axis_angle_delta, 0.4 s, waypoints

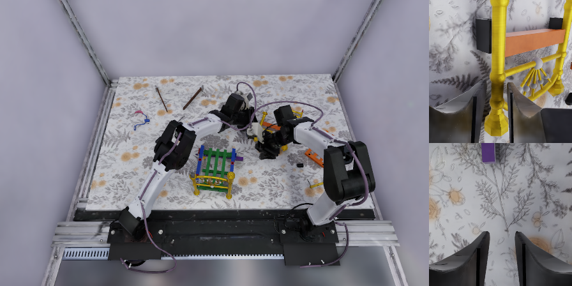R 293 -161 59, 8 60 -80, 99 -16 -2, 26. L 439 -162 26, 30 -78 -55, -34 -63 70, 21. Camera -180 10 949, 51 2 -86, 0 -100 -2

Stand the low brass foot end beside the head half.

right position: 0.0 0.0 0.0; gripper: 2.7
left position: 0.1 0.0 0.2; rotation: -0.61 -0.62 -0.49 0.7; gripper: 0.0
